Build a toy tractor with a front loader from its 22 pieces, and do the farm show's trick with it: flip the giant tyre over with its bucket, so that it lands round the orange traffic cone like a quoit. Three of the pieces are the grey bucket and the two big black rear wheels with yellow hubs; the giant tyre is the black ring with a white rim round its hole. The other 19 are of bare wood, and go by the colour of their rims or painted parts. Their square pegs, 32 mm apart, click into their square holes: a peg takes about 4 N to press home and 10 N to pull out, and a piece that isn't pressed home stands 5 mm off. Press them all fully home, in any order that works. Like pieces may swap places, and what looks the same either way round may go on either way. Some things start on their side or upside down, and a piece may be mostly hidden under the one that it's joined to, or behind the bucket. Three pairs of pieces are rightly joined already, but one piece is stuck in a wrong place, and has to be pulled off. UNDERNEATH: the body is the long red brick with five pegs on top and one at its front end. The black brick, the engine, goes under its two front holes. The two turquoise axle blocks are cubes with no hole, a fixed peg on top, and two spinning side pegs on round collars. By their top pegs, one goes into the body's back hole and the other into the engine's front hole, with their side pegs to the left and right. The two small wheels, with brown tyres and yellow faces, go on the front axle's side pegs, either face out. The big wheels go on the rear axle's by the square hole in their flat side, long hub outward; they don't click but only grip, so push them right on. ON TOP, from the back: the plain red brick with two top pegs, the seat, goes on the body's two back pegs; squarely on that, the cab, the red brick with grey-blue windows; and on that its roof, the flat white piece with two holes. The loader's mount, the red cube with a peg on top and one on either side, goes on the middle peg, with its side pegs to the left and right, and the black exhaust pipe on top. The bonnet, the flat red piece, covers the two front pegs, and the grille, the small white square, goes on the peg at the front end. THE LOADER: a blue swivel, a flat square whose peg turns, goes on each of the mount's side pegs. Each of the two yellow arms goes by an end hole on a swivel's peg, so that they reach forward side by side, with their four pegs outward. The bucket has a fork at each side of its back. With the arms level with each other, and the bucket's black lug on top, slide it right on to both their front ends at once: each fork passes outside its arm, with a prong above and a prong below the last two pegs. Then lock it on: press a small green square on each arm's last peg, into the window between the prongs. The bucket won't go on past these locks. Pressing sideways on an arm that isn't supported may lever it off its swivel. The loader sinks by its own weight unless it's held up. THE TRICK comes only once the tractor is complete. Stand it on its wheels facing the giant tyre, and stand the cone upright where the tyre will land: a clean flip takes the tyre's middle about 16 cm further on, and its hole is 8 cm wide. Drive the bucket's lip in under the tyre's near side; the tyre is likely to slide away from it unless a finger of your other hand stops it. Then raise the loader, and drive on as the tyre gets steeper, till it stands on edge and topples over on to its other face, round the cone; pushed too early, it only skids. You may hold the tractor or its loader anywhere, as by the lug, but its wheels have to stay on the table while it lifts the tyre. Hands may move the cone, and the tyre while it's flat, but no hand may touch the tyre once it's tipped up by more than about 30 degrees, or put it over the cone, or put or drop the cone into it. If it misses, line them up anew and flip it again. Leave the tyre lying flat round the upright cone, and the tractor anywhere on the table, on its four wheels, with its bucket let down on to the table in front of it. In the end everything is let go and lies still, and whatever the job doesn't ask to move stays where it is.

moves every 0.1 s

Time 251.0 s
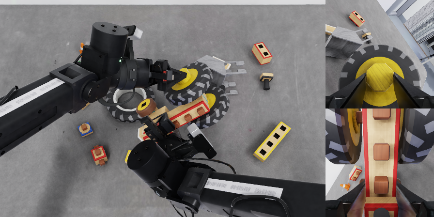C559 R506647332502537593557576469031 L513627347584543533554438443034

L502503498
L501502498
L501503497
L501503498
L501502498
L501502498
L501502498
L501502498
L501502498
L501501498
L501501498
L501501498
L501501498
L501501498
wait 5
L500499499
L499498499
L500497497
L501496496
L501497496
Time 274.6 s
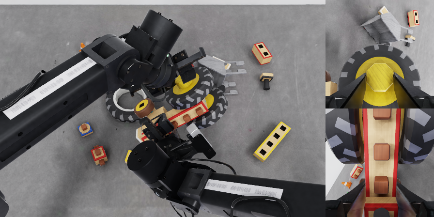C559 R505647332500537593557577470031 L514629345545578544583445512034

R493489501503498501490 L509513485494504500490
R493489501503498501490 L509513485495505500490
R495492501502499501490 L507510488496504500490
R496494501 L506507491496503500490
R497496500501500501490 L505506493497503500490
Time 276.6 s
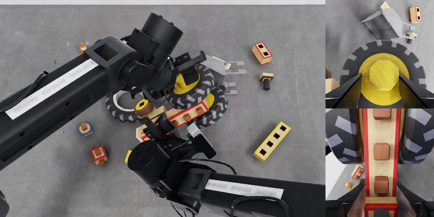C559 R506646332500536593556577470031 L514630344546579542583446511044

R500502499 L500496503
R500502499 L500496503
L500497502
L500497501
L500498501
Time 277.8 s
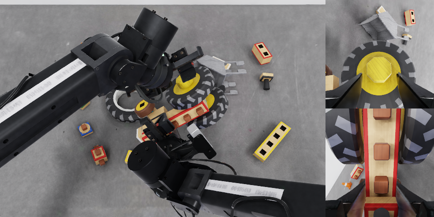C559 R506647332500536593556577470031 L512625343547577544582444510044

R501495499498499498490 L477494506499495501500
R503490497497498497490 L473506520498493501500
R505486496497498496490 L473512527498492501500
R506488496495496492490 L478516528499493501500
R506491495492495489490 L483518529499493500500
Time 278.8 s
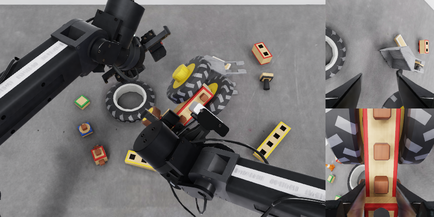C559 R510638326497558582578553465031 L497629358538578550580445525044

R511498491485490485490 L502502500
R511499490485490486490 L501502500
R512500489485490488490 L501502499
R512501490484490488490
R511502490484490489490
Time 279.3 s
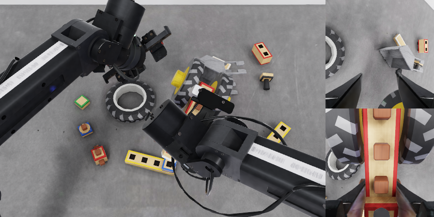C559 R514636322498575566589531467031 L497629358538578550580445525044

R511503490484490490490
R511507489482489490490
R511508488482489491490
R511510488481489493490
R510512488481490494490
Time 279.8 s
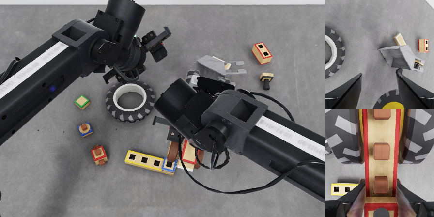C559 R519638318500591541597511477031 L497629357538578550580445525044

R510514488481490495490
R510517487480490496490
R509522486479490497490
R508526487480491498490
R504518489486493500490
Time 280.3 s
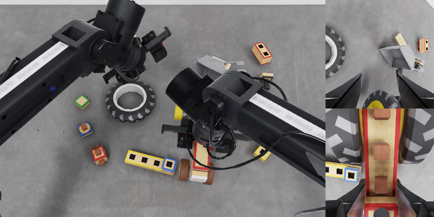C559 R524646314500599516599501488031 L497629357538578550580445525044

R502517491490496500490
R501517493493498500490
R501518494493498501490
R501515495494499501490
R500511495496499501490
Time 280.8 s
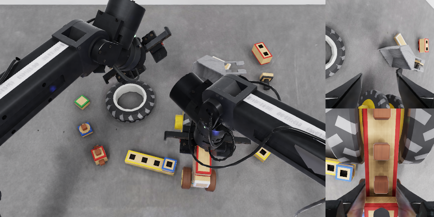C559 R525653313500600508600501492031 L497629357538578550580445525044

R499511495496500501490
R499510495496500501490
R499510495497500501490
R499511495497500500490
R499509496497500500490
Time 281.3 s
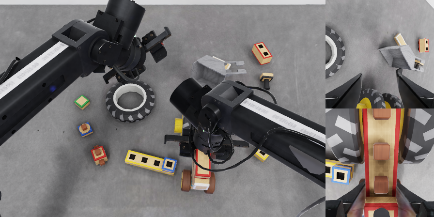C559 R525656313500600507600501492031 L497629357538578550580445525044

R499506496
R500504495497500500490
R500503495497500500490
R500503495497500500490
R500503495497500500490
R500503495497500500490
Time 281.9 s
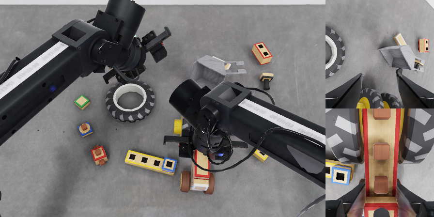C559 R525657312500600506600501492031 L497629357538578550580445525044

R500502496
R500501498
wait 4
R500502500
R500504501
R500506501
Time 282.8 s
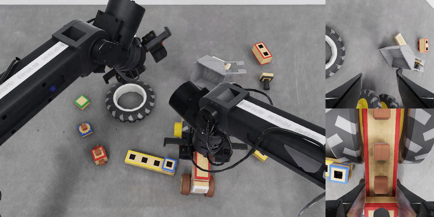C559 R525659311500600504600500493031 L497629357538578550580445525044

R500506501
R499503501
hold
hold
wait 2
R499501499500501501522
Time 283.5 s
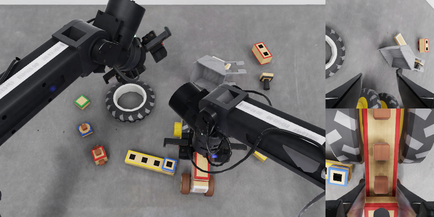C559 R525660312500600506600500492033 L497629357538578550580445525044

R500501499500501501522
R500501499500500500517
hold
hold
hold
hold
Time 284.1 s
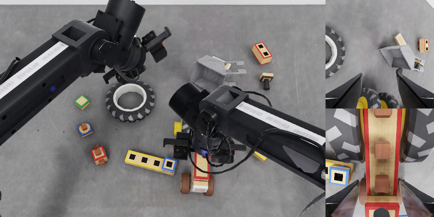C559 R524660312499600506600501492051 L497629357538578550580445525044

hold
hold
hold
hold
R500493499 L492499505500497500500
R500487499 L483500509500495500500
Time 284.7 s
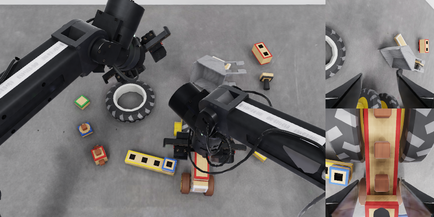C559 R524659312500600506600501492051 L497629358538578550580445525044

R500483499 L472500514500493500500
R500484499 L466499517500492500500
R500488499 L473497514501494500500
R500482498500500500507 L473497513501493500500
R500474498500499500507 L470496515501492500500
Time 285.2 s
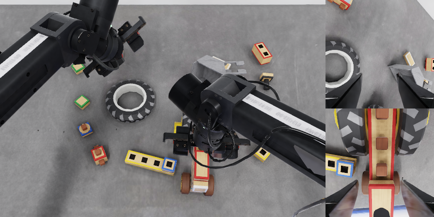C559 R524652311500600506600501492054 L484630365532578553577446534044

R500477498 L475497512500493500500
R488483498501496500500 L487497506500496500500
R474485499503492500500 L497499501
R468485500503490500500
R467493501503491499500
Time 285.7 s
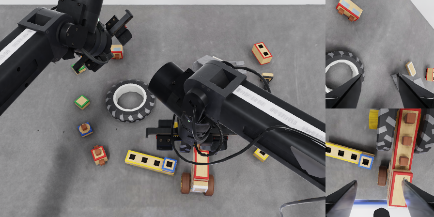C559 R514641311498599510600502502058 L477629368529578556574445538044

R466501502503491499500
R463504502503491500500
R476503502502495500500
R476505503502495500500
R470507504503494500500
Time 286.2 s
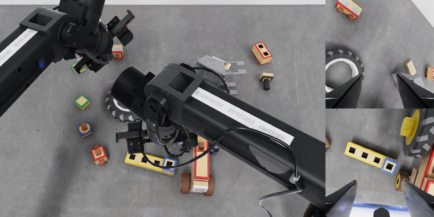C559 R502642312497599514599502512058 L478629368529578555575445538044

R463510503503492500500
R475506502502494500500
R476508504502495501500
R470510505503494501500
R463514505503492500500
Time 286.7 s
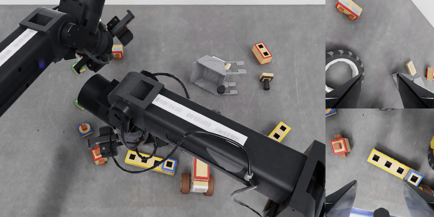C559 R485646313494598518597502523058 L478629368529578555575446538044

R476510502502494500500
R479512503502495500500
R472514506503494500500
R466520506503492500500
R477515502502494500500
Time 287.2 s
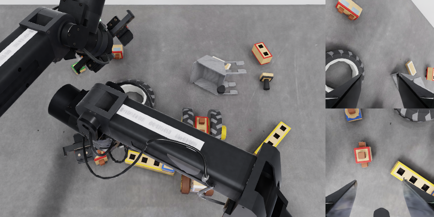C559 R472653314492598520594501533058 L478629368529578555575446538044

R483514504502495500500
R483514506502495500500
R483518506502495500500
R486516504501496500500
R487512503502496501500
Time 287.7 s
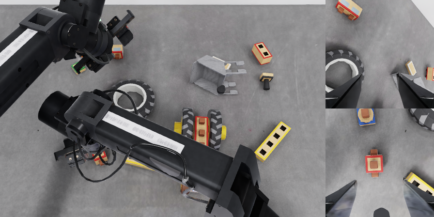C559 R466658316491597522592500538058 L478629368529578556575446538044

R490509502501497500500
R493509503
R497511502
R498512502500498500500
R497512503
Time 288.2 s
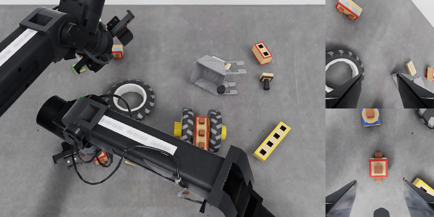C559 R464662317490597522591500541058 L478629368529578556575446538044

R495509504
R495505504
R497505502
R498505501
R498505501
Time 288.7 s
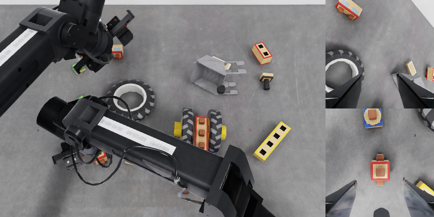C559 R463663317489597523591500541058 L478629368529578556575446538044

R498504501
R498504501
R499503501
hold
hold
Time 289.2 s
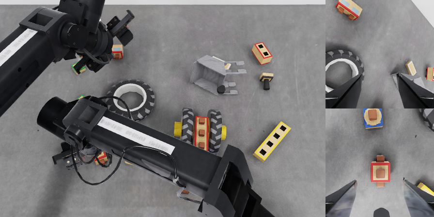C559 R463664318489597523591500542058 L478629368529578556575446538044

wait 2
R499508502501499500500
R499513503
R499512503
R499508504
R499509504
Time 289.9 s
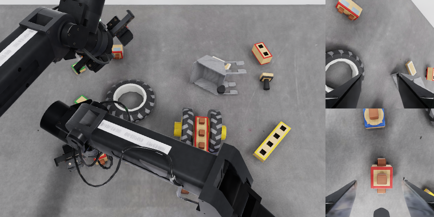C559 R462669318488597523590501543058 L478629368529578556575446538044

R500509503
R500509503
R500508502
R499508502
R500507502
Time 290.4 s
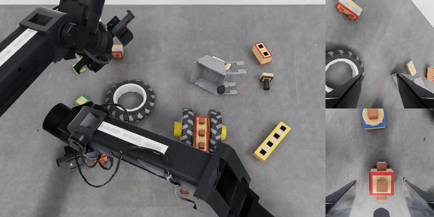C559 R462672319488597523590501543058 L478629368529578556575446538044

R501504501500500499460
R501501501500500499460
R501500501500500499460
R501501500500500499470
R502501500500500499470
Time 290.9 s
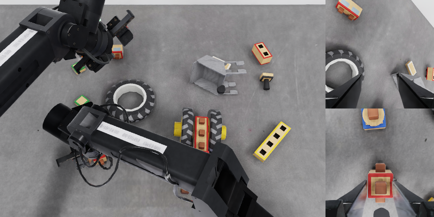C559 R462673320489597523590500543031 L478629368529578556575446538044

R502501500500500499470
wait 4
R501492500
R500484499
R507470497
R516461493
R526453492500495501490
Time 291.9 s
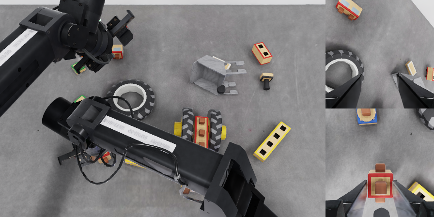C559 R466665318492597522590498543031 L478629368529578556575446538044

R532451493499491501490
R537455495498487500490
R540459495498484499490
R542462496498482499490
R543463497498480499490
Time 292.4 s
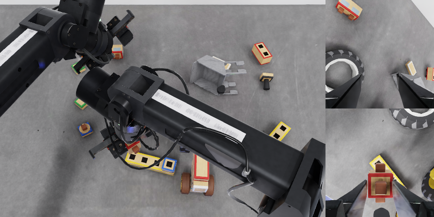C559 R487643316490598518579497561031 L478629368529578556575446538044

R539470498498480500490
R534476498498481501490
R527480498498484501490
R527481499499483502490
R529482500499482502490
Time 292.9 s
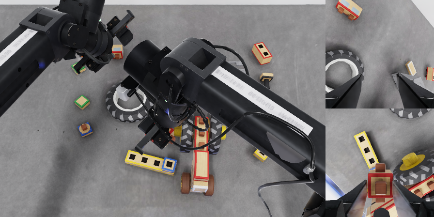C559 R504633316488599511560498580031 L478629368529578556575446538044

R523485501499485503490
R523487501500483503490
R527488501499480504490
R529490503500478505490
R528495503501477505490
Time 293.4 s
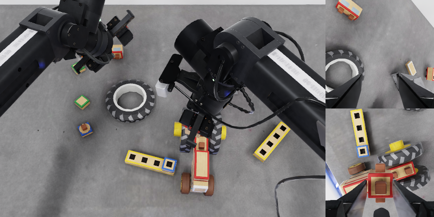C559 R518630319484599506540500592031 L478629368529578556575446538044

R521504503502476506490
R515509503503476507490
R504504503503484507490
R496506501502490506490
R492509498502493506490
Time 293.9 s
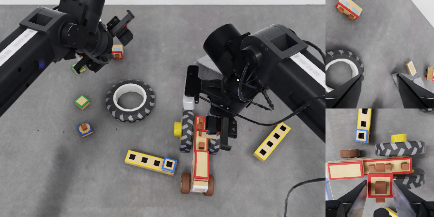C559 R527636319480598502513501599031 L478629368529578556575446538044

R493511498502494505490
R492507499502495505490
R492503499502496505490
R493501498501498505490
R493500497501499505490
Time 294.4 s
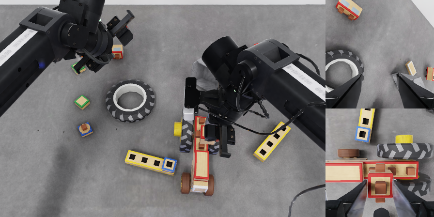C559 R527641319479598502508500600031 L478629368529578556575446538044

R493501496501499505490
R492501495501499504490
R492500496501500504490
R493497497501500504490
R495496499501500504490
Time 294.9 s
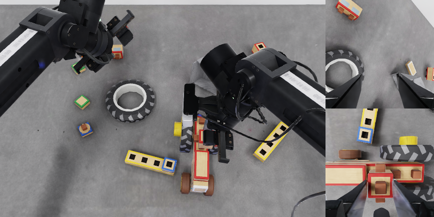C559 R526643317478597502507499600031 L478629368529578556575446538044

R495496499500500504490
R495495499500500504490
R494495499500500504490
R494496498500500504490
R496496499
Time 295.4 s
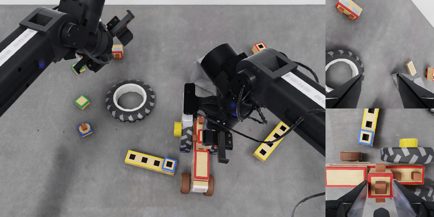C559 R525643317476597502507500600031 L478629368529578556575446538044

R498497500
hold
hold
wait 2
R499501499
R498502498501500499490
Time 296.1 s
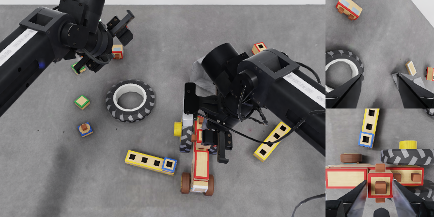C559 R525643317474597502507499600031 L478629368529578556575446538044

R499502497
R500501496
R502503498
R501504499
R501505500
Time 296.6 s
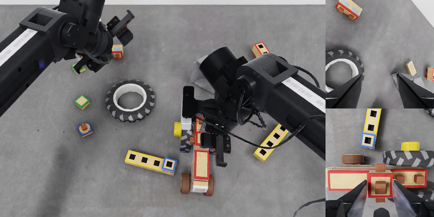C559 R524643316474597503507499600031 L478629368529578556575446538044

R501506500
R501504500
R501503500
R501503500
R501503500
R501503500
R501503500
R501503500
R501503500
R501503500
R501502500
R501502500
R501502500
R501502500
R501502500
R501502500
R502501500
R502500500
R503500500
R505500500
R504501500
R503501500
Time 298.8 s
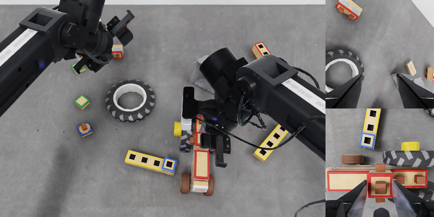C559 R524644316474596504507498600031 L478629368529578556575446538044

R503502500
R502502499
R502502499
R502502500
R503502500
R503502500
R503502500
R502502500
R502502499
R502502500
R502502500
R502502499
R502502499
R502502500
R502502500
R502502500
R502500500
R503499500
R504500498
R504500498
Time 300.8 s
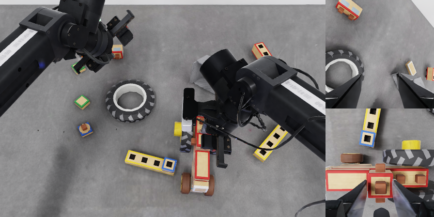C559 R525645316475597503507499600031 L478629368529578556575446538044

R503497500
R503495502
R501495503
R499496503
R498496501
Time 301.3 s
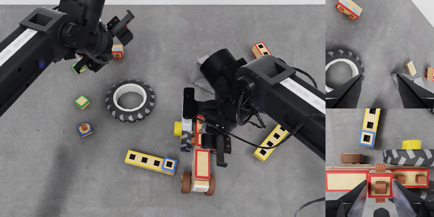C559 R525645316475597503507499600031 L478629368529578556575446538044

R499495499
R500495499
R501496500
R501497500
R502497500
R501497500
R501497499
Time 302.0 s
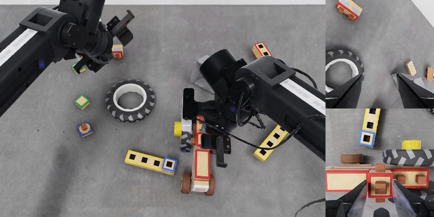C559 R525645316475597503507499600031 L478629368529578556575446538044

R501497499
R501496500
R501497500
R501497499
R501497499
R501498500
hold
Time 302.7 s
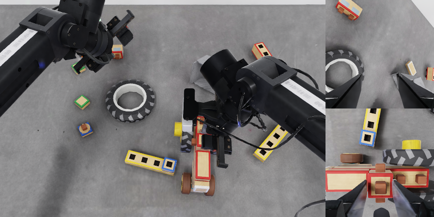C559 R525645316475597503507499600031 L478629368529578556575446538044

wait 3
R500502500
R501506499499500500490
R502509498
R503510498
R504509498
R504508498498500497490
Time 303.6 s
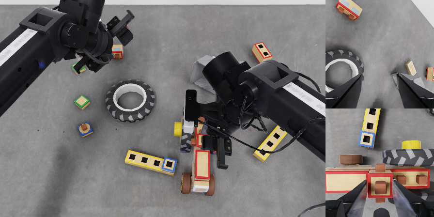C559 R525646316473596504507498600031 L478629368529578556575446538044

R504507498498500497490
R503504498
R502502499499500499490
R501502499
R500501500500500500490
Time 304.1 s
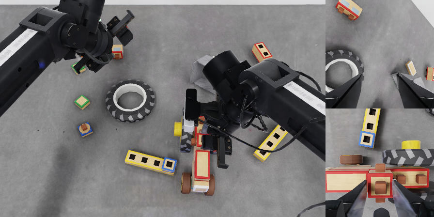C559 R525645316473596504507498600031 L478629368529578556575446538044

hold
R500503500
R500503500
R500503499
R501503499
R500503500
R500503500
R500503499
R501502499
hold
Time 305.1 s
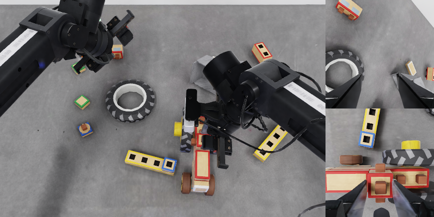C559 R525645316473596504507498600031 L478629368529578556575446538044

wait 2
R501504499499500499490
R502506498
R504509498498500497490
R505509497498500496490
R505509497498500496490
R506509497498500496490
R506508497498500496490
R504505499499500498490
R502502500500500499490
R500500500
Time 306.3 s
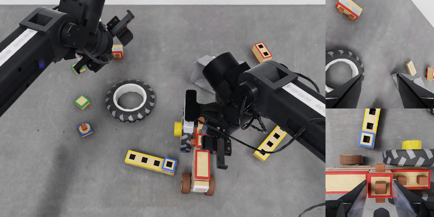C559 R525646316473596504507498600031 L478629368529578556575446538044

R499499501500500500490
hold
hold
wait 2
R500499500501500500522
R500500500501500500522
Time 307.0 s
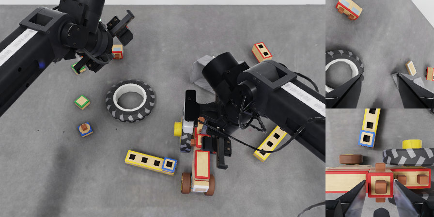C559 R525646316473596503507499600034 L478629368529578556575446538044

R500499500500500500517
R496496501
R496497500
R497498499
R498499500
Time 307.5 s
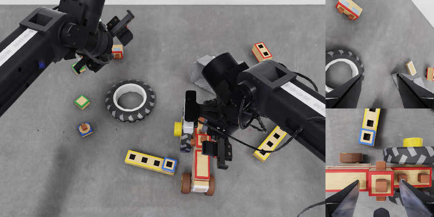C559 R525647316474597503508499600051 L478629368529578556575446538044

hold
hold
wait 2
R502493500
R504487499
R508479500500503501507
